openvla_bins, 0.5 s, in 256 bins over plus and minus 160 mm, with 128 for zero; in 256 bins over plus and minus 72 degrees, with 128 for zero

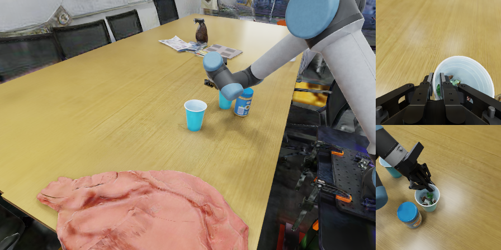R 156 -190 1141, 22 18 96, 97 1 -22, 11. Camera 628, 4 -80 -59

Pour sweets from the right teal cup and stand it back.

130 92 101 127 128 128 0
